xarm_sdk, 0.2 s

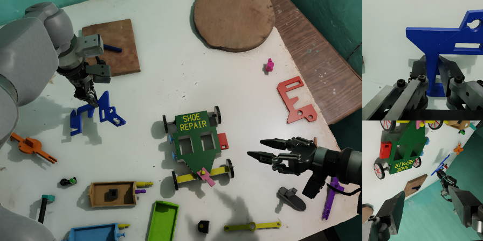R 385 -19 199, 29 80 -52, -62 57 53, 60. L 526 402 59, -13 -11 -99, -96 -23 15, 17. Camera 183 140 922, 33 2 -94, 6 -100 0
right.set_servo_cartesian([385.4, -19.5, 198.9, 134.4, 41.6, -166.6])
right.set_gripper_position(576)
left.set_servo_cartesian([526.2, 402.0, 59.3, 171.4, -4.7, -76.1])
left.set_gripper_position(161)

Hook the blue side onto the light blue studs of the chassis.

right.set_servo_cartesian([385.4, -19.6, 198.8, 134.4, 41.7, -166.6])
right.set_gripper_position(580)
left.set_servo_cartesian([521.2, 388.2, 69.7, 167.6, -12.2, -71.4])
left.set_gripper_position(0)
